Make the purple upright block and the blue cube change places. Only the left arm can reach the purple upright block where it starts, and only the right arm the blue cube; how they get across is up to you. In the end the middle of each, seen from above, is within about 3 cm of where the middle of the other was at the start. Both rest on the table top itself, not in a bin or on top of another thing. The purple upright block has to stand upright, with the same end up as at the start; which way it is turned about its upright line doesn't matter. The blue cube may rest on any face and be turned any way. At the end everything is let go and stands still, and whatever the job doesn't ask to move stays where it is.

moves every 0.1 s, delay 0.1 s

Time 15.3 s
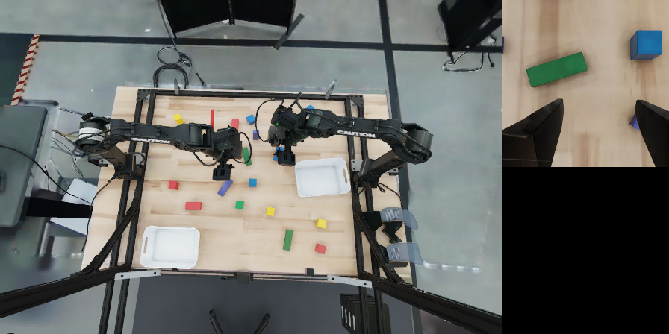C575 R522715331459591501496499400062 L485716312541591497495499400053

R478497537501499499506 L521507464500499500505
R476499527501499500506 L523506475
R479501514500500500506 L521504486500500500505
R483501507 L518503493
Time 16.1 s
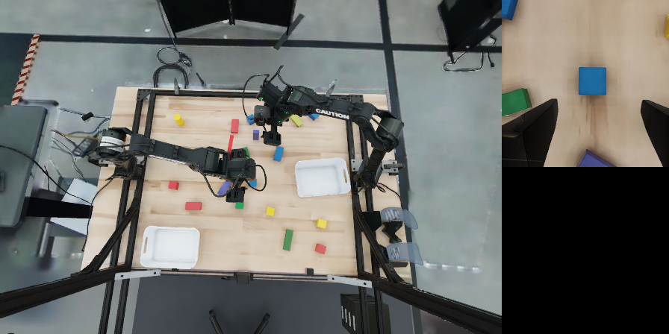C575 R511714346459591501497500400069 L496720297541591498496500400060

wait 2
R497507500 L503508500
R494515501 L506515500
R492522500 L509523500
R490524500 L511526501500501500500
R490523500 L511525500
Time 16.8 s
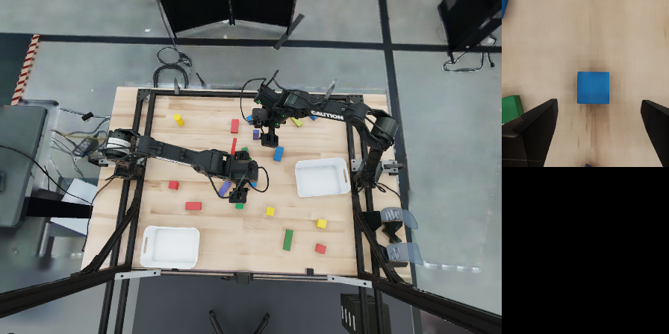C575 R508722346460591501496500400069 L499728297541591498496500400060

R491520500 L509522499
R493516500 L508517499
R494513500 L507514499
R496510500 L506509500
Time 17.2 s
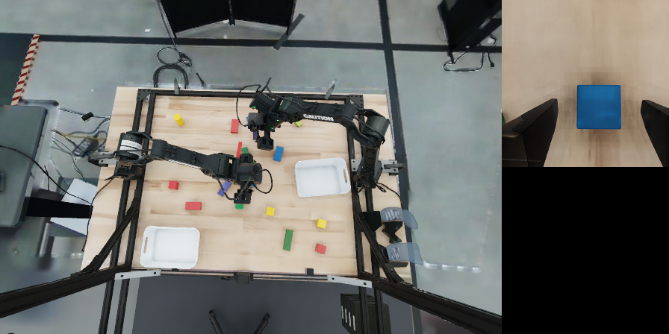C575 R505728346460592501496500400069 L502735297541591498495500400060

R497507500 L504507500
R498503500500500501460 L502503499500500500460
R500501500500500501460 L500501499500500500460
R500500500500500500460 L500500500500500499460
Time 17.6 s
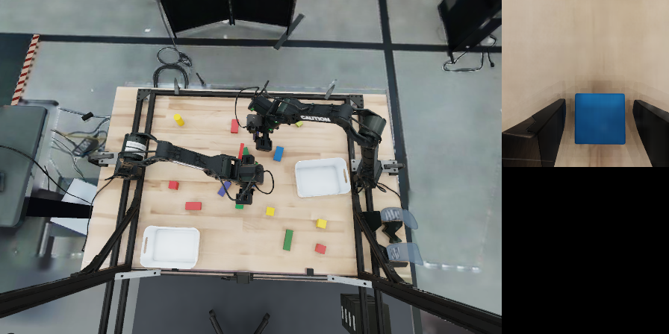C575 R504730346459591501496500400048 L503737297541591498495500400039

R500500500500500500462 L500500500500500500471
R500500500500500500474 L500500500500500500471
R501501500500500500486 L500499500500500500471
R500500500500500500486
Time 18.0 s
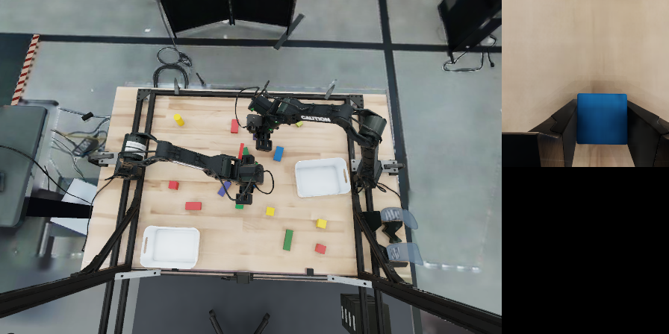C575 R504730346459591501496500400015 L503737297541591498495500400029

R500500500500500500486
R500493500 L500494500
R500487499 L500486500
R501477501 L500478500
R502471502 L499474501
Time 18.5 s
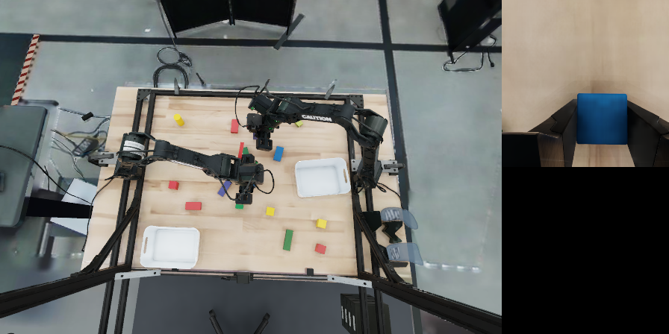C575 R504726346459591501496500400015 L503733297541591498495500400029

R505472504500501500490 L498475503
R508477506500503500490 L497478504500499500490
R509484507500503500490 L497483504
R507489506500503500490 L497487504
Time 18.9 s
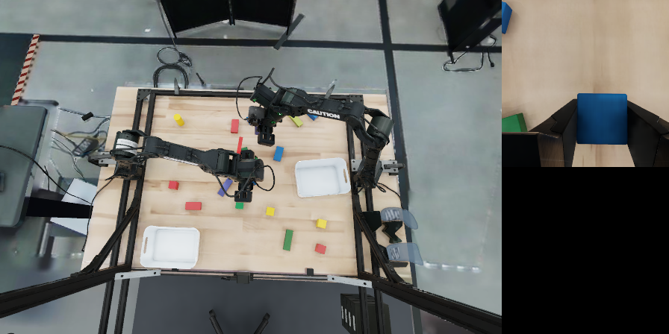C575 R507717348460591502494500400012 L502724298541591498496500400029

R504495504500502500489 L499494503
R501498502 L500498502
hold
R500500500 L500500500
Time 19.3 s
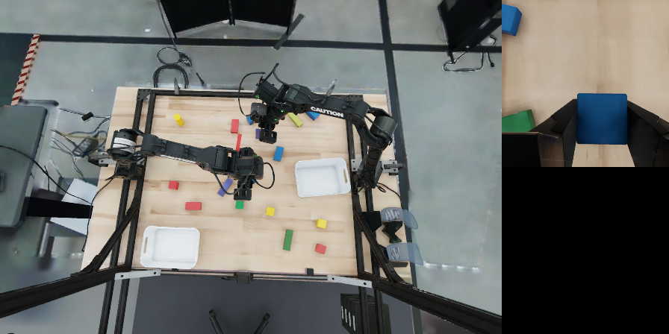C575 R508716349460592503492499400000 L502722299541591499496500400029

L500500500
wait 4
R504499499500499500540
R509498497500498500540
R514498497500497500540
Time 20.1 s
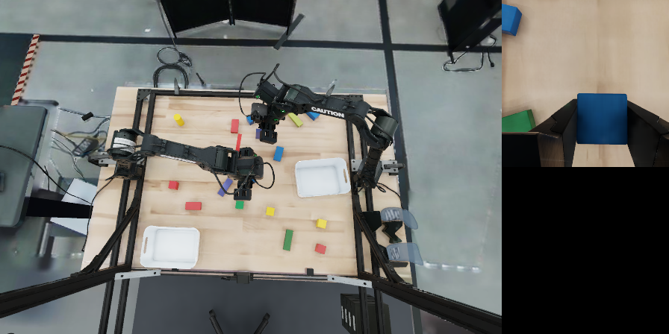C575 R510715348460591503492499400028 L502722299541591499496500400029

R516499497500497500540
R513500497500498500529
R510500498500498500515
R505500499
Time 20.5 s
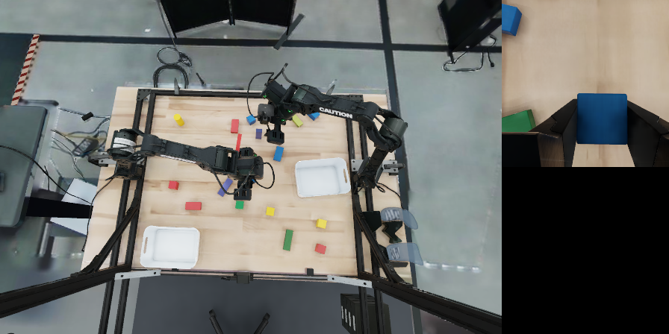C575 R515715347460591501496499400069 L502722299541591499496500400029

hold
hold
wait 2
R496507500
R492515499
